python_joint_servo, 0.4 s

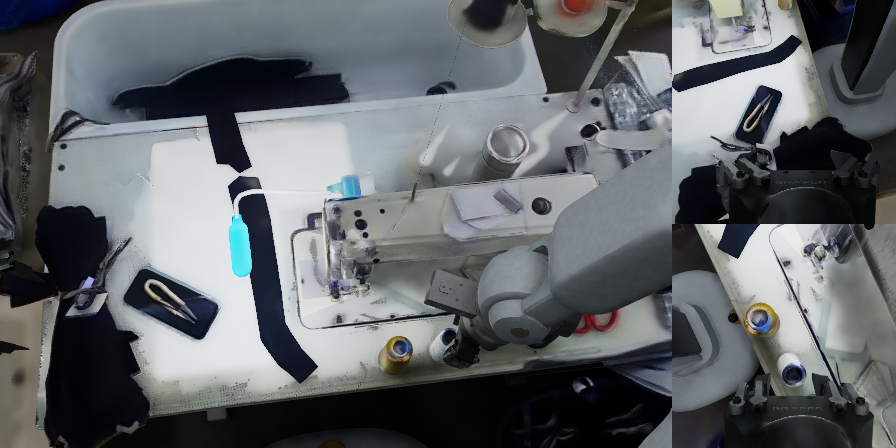R joints 46 62 -135 127 98 -17 18, 255 -192 99, 5 9 -99, 90 -43 0, 50. L joints 93 18 -23 -99 -34 -13 59, 330 373 216, -7 -41 -91, -98 18 0, 89. Camera 90 -1 1075, 35 -4 -94, -11 -99 0
right.servo_j([0.796, 1.088, -2.359, 2.216, 1.717, -0.303, 0.317])
right.gripper.move(0.050)
left.servo_j([1.616, 0.311, -0.403, -1.735, -0.589, -0.219, 1.027])
left.gripper.move(0.089)

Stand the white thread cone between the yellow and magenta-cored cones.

right.servo_j([1.007, 1.031, -2.388, 2.297, 1.725, -0.355, 0.210])
